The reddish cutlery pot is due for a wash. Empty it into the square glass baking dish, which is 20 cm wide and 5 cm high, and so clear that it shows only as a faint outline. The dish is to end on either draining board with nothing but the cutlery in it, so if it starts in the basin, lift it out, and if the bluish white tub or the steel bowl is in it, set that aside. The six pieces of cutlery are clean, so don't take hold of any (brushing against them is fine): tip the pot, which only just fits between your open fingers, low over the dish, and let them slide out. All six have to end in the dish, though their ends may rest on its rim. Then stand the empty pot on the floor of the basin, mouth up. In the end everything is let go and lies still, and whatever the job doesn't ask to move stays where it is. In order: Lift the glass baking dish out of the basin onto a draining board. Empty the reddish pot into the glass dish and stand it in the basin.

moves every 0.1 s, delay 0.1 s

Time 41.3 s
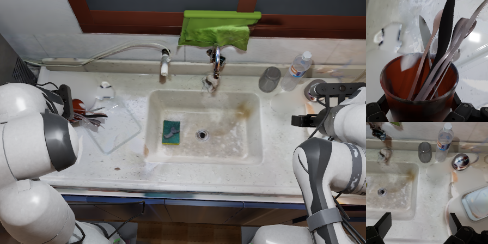C567 R588700336502589545600498500088e570651187 L382774376514595527516525404086e422631288

L511495494498503528490e521495487
L515493492499502528490
L519493492500501526490
L515495494501501520490
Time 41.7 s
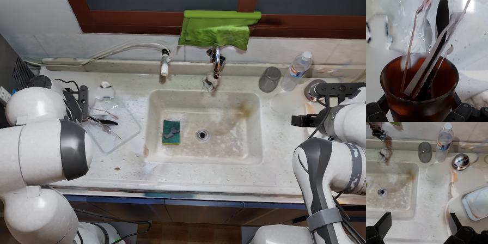C567 R588700336502589545600498500088e570651187 L385773375489597521505521402086e429631287

L514496496501501523490
L510494497501501527490
L508491498500501532490
L507487499500501535490
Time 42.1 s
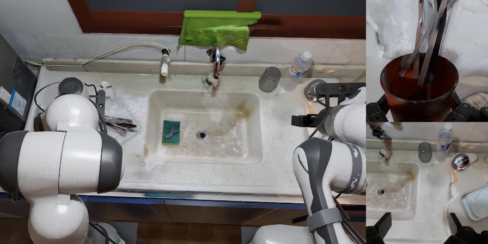C567 R588700336502589545600498500088e570651187 L393773372473595518501519402086e446634284

L504483500499501537490
L499478503499500538490
L495473506500500539490
L487471511501500536490
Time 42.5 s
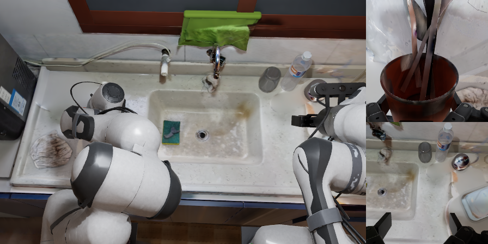C567 R588700336502589545600498500088e570651187 L400774368448585513496512401086e473648277

L480470513502501533490e558571477
L466473514502501527490e537555494
L456477514502500520490
L447480514501500514490
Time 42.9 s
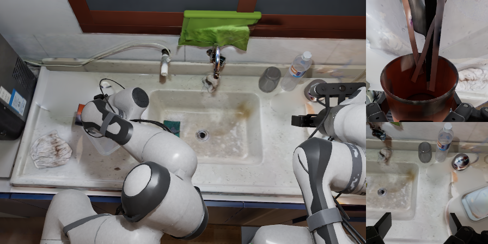C567 R588700336502589545600498500088e570651187 L396770369428568512493509401086e489664272

L445484514501500509490
L454487515501502506490
L461488514501503504490
L468489513501504504490
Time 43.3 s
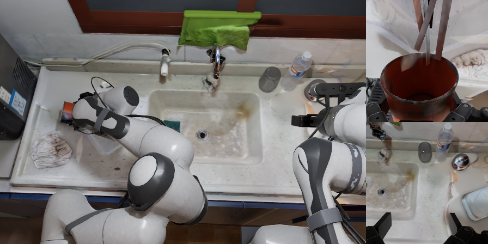C567 R588700336502589545600498500088e570651187 L382768370423563509496509401086e489669279

L474490512500504503490
L477490511500505503490
L481490511500505504490
L483490510500505504490
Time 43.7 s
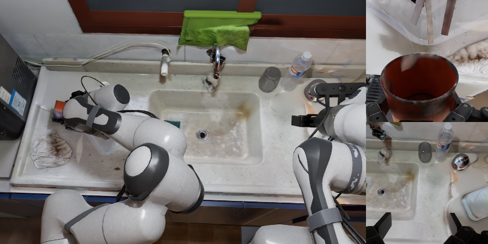C567 R588700336502589545600498500088e570651187 L375767371423563509496510401086e487669285

L485491509500505503490
L486490510500505503490
L485490509500504504490
L485490509500504504490
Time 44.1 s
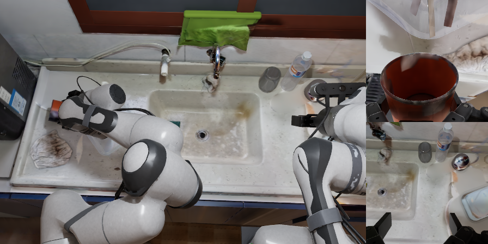C567 R588700336502589545600498500088e570651187 L372767372422562509496510401086e486669287

L487491509500505504490e498503507
L490490509500505503490e499503505
L492491508500504503490
L495491508501504503490
